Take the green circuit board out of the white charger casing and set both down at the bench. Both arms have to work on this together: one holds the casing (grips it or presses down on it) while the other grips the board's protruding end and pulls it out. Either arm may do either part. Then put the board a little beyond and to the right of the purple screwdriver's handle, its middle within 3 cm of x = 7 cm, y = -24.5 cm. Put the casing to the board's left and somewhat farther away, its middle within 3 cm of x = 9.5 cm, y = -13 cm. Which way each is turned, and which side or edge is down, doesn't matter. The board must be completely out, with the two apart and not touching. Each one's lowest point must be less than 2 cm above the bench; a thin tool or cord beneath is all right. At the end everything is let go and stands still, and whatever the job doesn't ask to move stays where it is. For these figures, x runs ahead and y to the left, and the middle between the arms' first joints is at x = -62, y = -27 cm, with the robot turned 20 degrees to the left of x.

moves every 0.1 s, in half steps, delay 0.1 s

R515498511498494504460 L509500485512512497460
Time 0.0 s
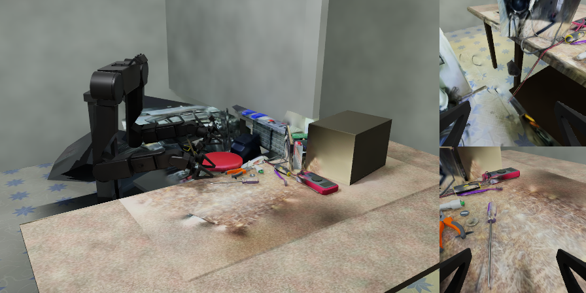C520 R495675659594534494493503400099e374675657 L504677770593537492491499400099e386674792

R532498523497486506460 L517498470522522494460
R545492524493482507469 L527498467525526491460
R547494526493482509490 L531494469525526491460
R543500528495482509500 L529498467527528493460
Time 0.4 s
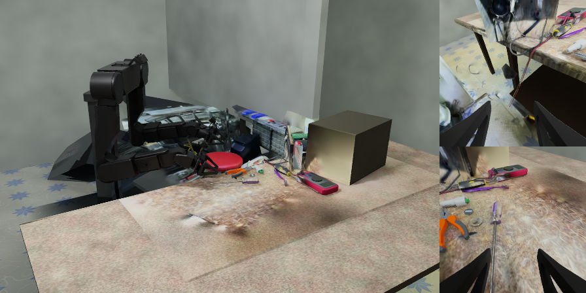C520 R500674662593538500501499400054e380674655 L507677764592535483477513404042e390673797

R543502530495482509500 L527498467527528491471
R543502526495484509500 L527500471525526491490
R543502528495482511500 L527500469525526491500
R541502528495482511500 L529500469527526491500
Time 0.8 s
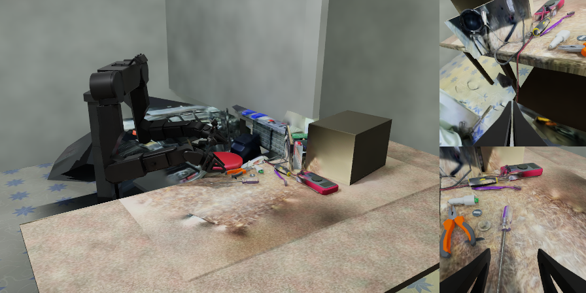C520 R507674667590543509513495401054e390673651 L511677756589534471460533415001e399671804

R543500526495484509500 L529498467525526493500
R543502526495484509500 L529498469525526493500
R543506530495482511500 L529498469527526491500
R543506526493482511500 L529502469527526491500
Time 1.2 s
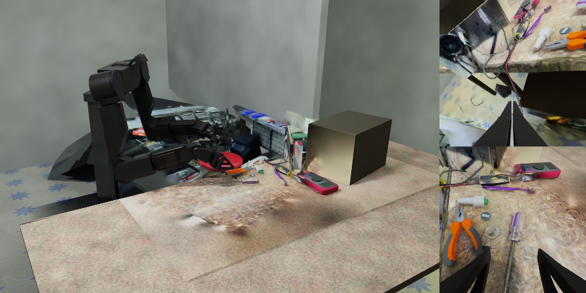C520 R515673672585549518525492403054e400670648 L516677749584537461447550432001e410667809

R541506524493482511500 L527502469525528491500
R541506526495482511500 L527502469525528493500
R541506526493484511500 L529502473527526493500
R541508526493484511500 L531500469525526491500
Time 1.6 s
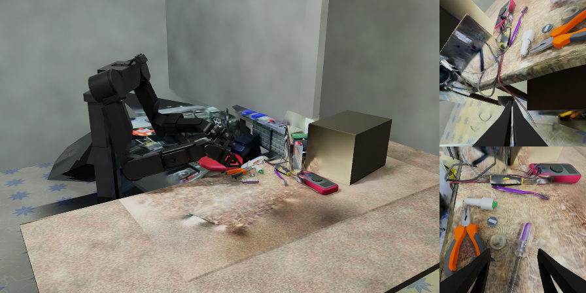C520 R523673677580555526537490408054e411666645 L520678741577541451438565455001e422662812

R541508526495482511500 L529502469525526491500
R541510524495484511500 L529506471525526493500
R540512522493484511500 L529506471525526493500
R539514526493484513500 L531504473527526491500
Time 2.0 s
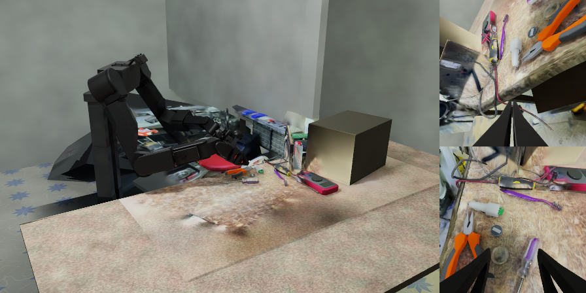C520 R530674682573560533548488413054e422661644 L525678734569546445436574481001e435655812

R541514526493484513500 L529506471527526493500
R539512530495484511500 L529508473527526493500
R539514530495484511500 L529508471525526493500
R536518537495482513500 L527510467525526493500
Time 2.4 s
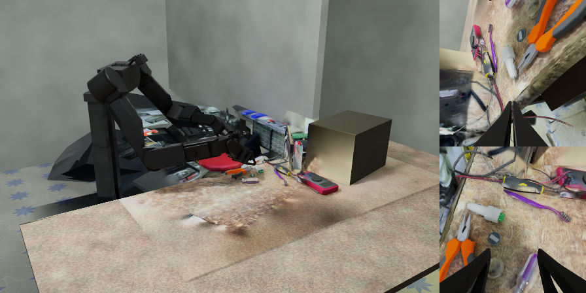C520 R538675685565566536558487420054e433653643 L530680728561554442439579510001e447647809

R536520541495482513500 L527512463525526493500
R532520537495484513500 L522512460522524496500
R525524530495488511500 L519510466518520496500
R518524524495490509500 L516510474514516497500
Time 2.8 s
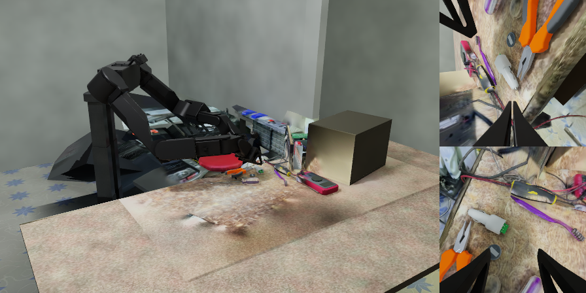C520 R545677690557571542568488427054e444645645 L535682722554562442447578534001e458639804

R508520519495492509500 L509508485508510499500
R508514517497494506500 L507508487506508499500
R510512519496494504500 L509504485508510497500
R510512521494492505500 L510504481508510497500
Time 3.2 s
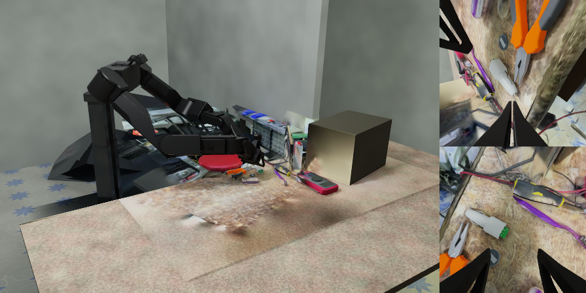C520 R547680691553573543571490430054e449640647 L536685720550566444451575544001e462635801

R508512523496492504500 L510500479506510497500
R508512519496492504500 L508504481506510497500
R506514516496494504500 L509504485508508497500
R503510514496496504500 L505500487504506500500
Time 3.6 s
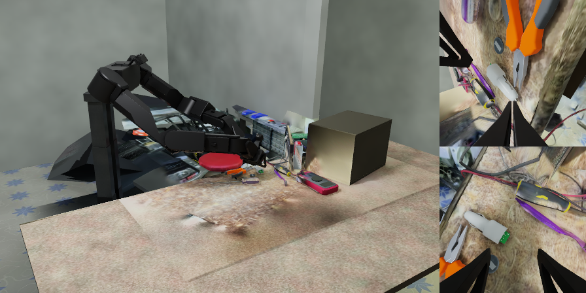C520 R549682693550575544574490434054e453635649 L538687718547569445455573552001e465632798

R499504514 L503494490
R499502514 L503494492
R501498514 L501496494
R499500514 L501494492
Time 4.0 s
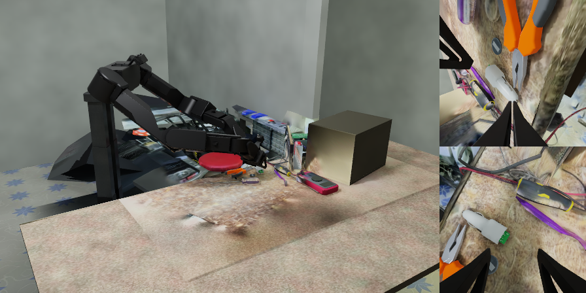C520 R549683693549576544574490434054e454634649 L538687718546569445456572554001e466631797

R499498514 L501494492
R499498514 L501494492
R500498516 L501494492
R500498516 L501494492
R502498516 L501494492
R502498516 L501494492
R499498514 L499496494
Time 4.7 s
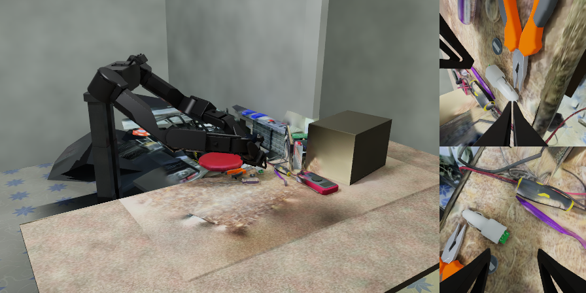C520 R549683693548576544574491434054e454634649 L538687717546569445456572554001e466631797

R499498514
R499498514
R499498514
R499498514 L498512496498514500500
R499498514 L495524494498530500500
R499498514 L505540508504532500500
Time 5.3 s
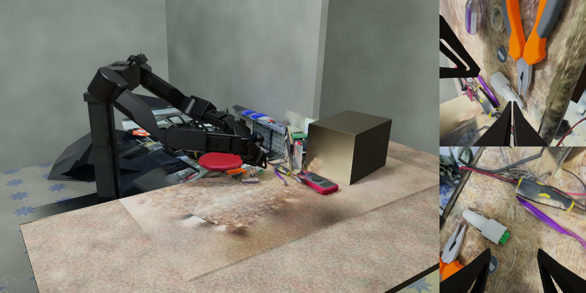C520 R549683693548576544575491434054e454634649 L537687715541567438462574555001e467630796

R501498512 L511542513506530499500
R501498508 L519530510506514501500
R502496502 L529516507
L530502503
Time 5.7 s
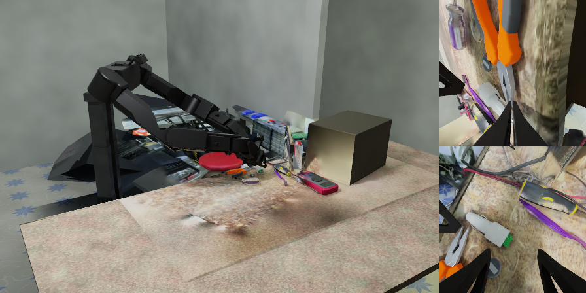C520 R549683695548576544575490435054e455634650 L539692715530569434472573562001e470627791

L529502505
L535504513502488500500
L544506518502478500500
L549502509498472502500
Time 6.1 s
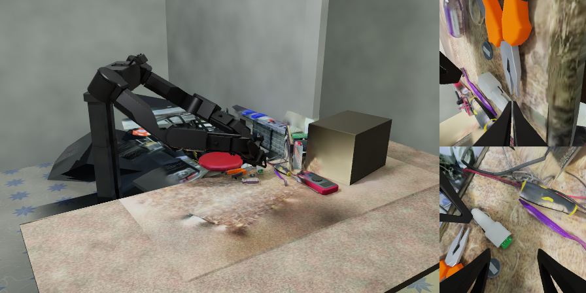C520 R549683695548576544575490435054e455633650 L545693716533569436470573562001e472625786

L553498505498470502500
L532496501498482500500
L512498503498492502500
L481490514
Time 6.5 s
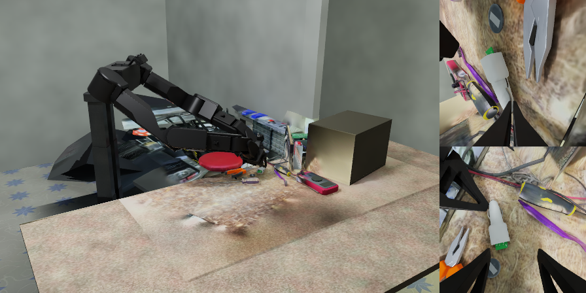C520 R549683695548576544575490435054e455633650 L552692715542568440463573557001e473624781

L460476524
L440442522496520496500
L422440520496536500500
L449458509498524498500
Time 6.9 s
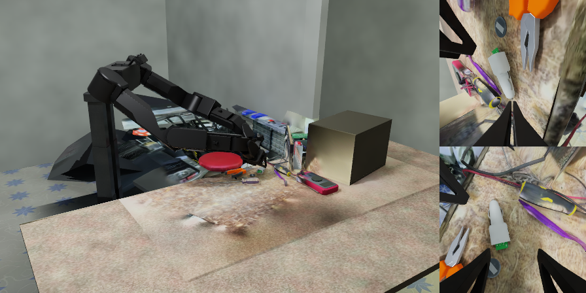C520 R549683695548576544575490435054e455633650 L546685720539569439464573559001e471624792

L480484500500508498500
L491502493
L491504495
L493502495
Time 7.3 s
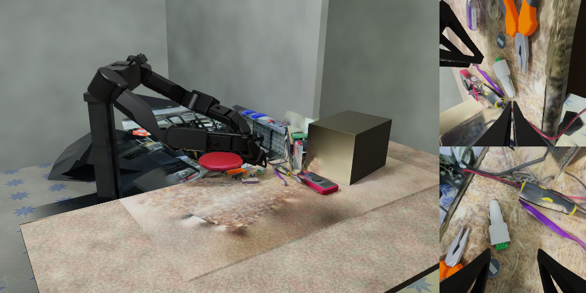C520 R549683695548576544575490435054e455633650 L542682722535569436469573561001e470623799

L493502495
L493502495
L493502495
L493502495
L494502497
L496502498
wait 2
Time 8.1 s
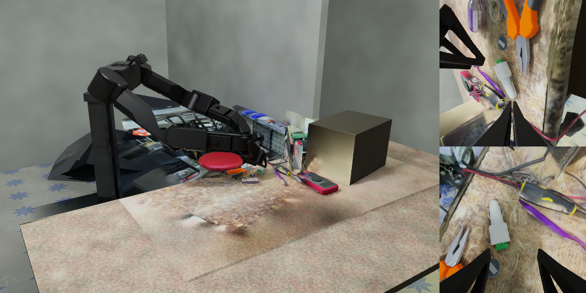C520 R549683695548576544575490435054e455633650 L541681721535569436469573561001e469623799

hold
R500502520 L482488502483506494538
R500502540 L466474503469510487538
R501516548 L454478519467508487525
R500532540502496500500 L457484528469506487506
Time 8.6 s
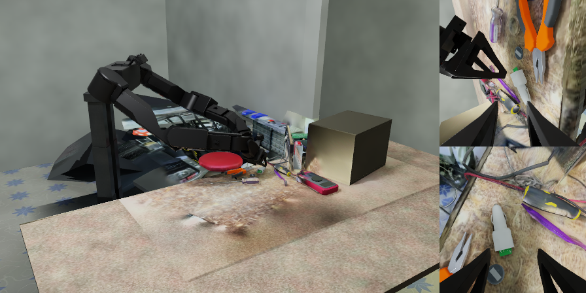C520 R549683700548576544575490435054e456633653 L537676718535556425478583552035e466626804

R499546514 L462478520469508487500
R500546498 L467474511471508489500
R499540494 L475482514477504492500
R498524496 L487496515490500497500
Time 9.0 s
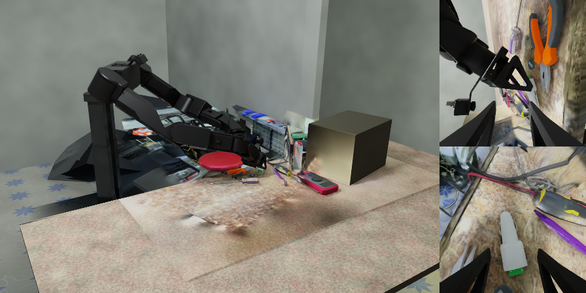C520 R550690704548575545576490436054e458631657 L530672720534536413488593534038e459632812

R498514496 L492498517492500497500
R500506498 L491490513489502495500
R500506498 L490494517489500495500
R500504502 L488498517490500497500
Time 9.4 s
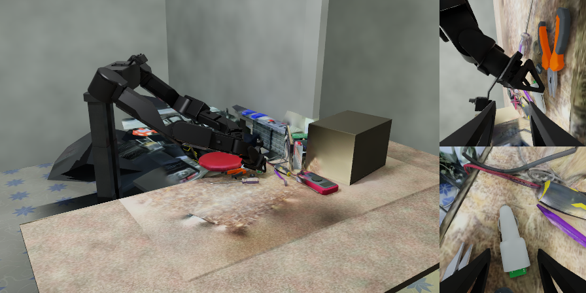C520 R550692703547576545576490436054e459629659 L527670720533527410493596527038e456635813

R500504502 L490498517490500497500
R500504500 L491494515490500497500
L493498515494500499500
L497502514
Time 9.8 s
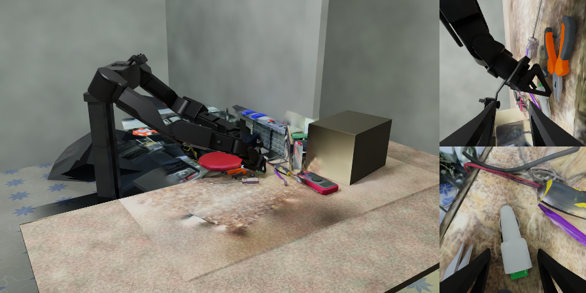C520 R550693704547576545576490436054e460629659 L525668720531520407495598520038e454637814

L501504514
L501502514
L503502514
L503504514
L503504514
L503504514
L503504514
L503504514
L503504514
L501504512
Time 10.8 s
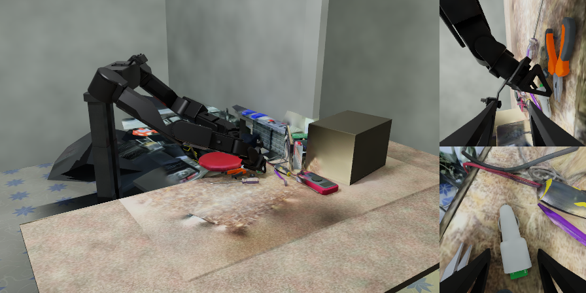C520 R550693703547576545576490436054e460629659 L524668721531519407496598519038e453637815

L501504508
hold
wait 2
R500500500500500500494
R500500500500500500494
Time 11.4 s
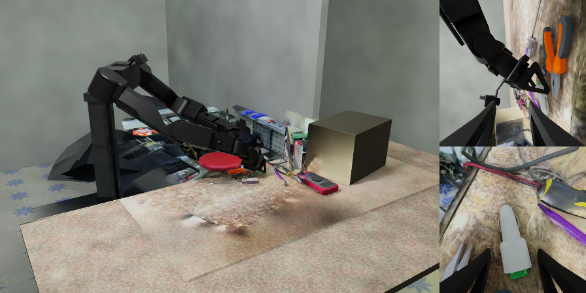C520 R550693703547576545576490436054e460629659 L524668722532520407495598519038e453637815

R500500500500500500488
R500500500498500500488
R500500500500500500488
R500500502500498500488
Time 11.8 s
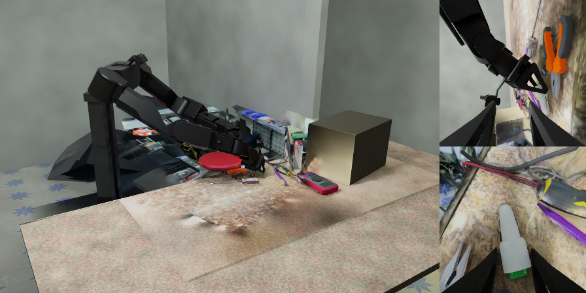C520 R550693703547576544576490436036e460629659 L524668722532520407495598519038e453637815

R500500502500498500488
R500500502500500500488
R498502502500500500494
R496502504500500500494
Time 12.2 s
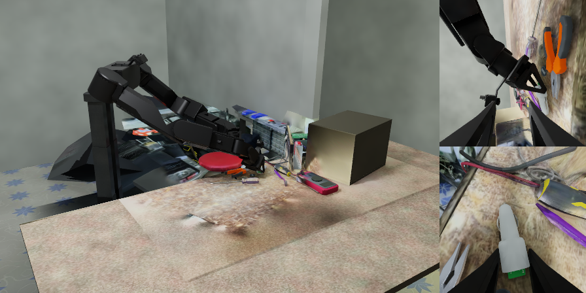C520 R550693703547576544576490436033e460628659 L524668722532520407495598519038e453637815

R492472501500500500494
R488440499502500500504
R473428495509502491500
R463434470505506489500
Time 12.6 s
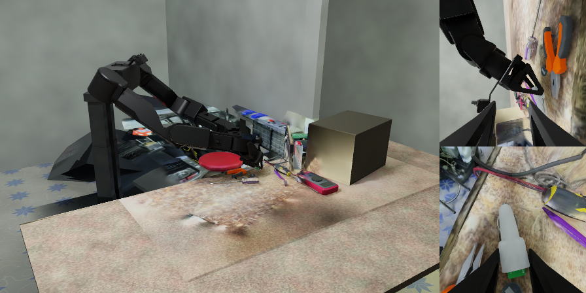C520 R547688705545579542577490437033e456634657 L524668722532520407495598519038e453637816

R470454481505504489500
R469452487503504490500
R460444480501506492500
R470444485505504487500
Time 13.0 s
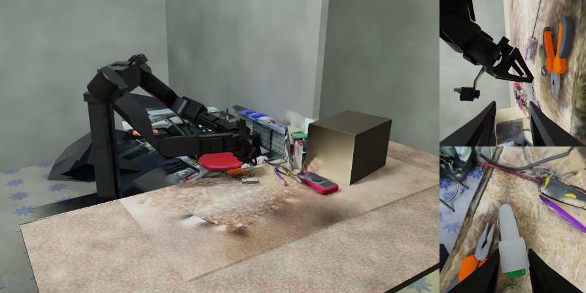C520 R539681701548578540575488435033e446645651 L524668722532520407495598519038e453637815

R467460475503504492500 L506498479489502495500
R464462477502504496500 L508496463481506492500
R464458477503504494500 L514506454483504496500
R480472484503504494500 L507510465490502499500
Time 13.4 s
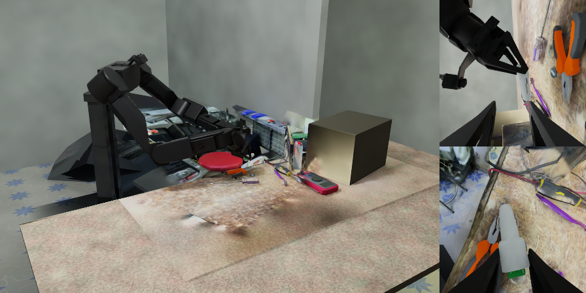C520 R533674698551577539573485433033e439651648 L525667719530510405501599511038e453639812

R484474483501504494500 L508506477492500499500
R480478482 L508504479492502497500
R478480482 L507504473492502497500
R482484482502504498500 L505502469492502499500
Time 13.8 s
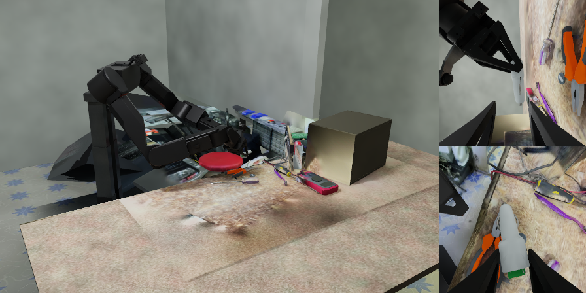C520 R529670697553576537572483432033e436653647 L527667715529504404504600505038e455641806

R484484483 L504500478492502499500
R485484487 L506500481494500499500
R486484485504502496500 L506500481494502499500
R486486483 L504498478494502499500
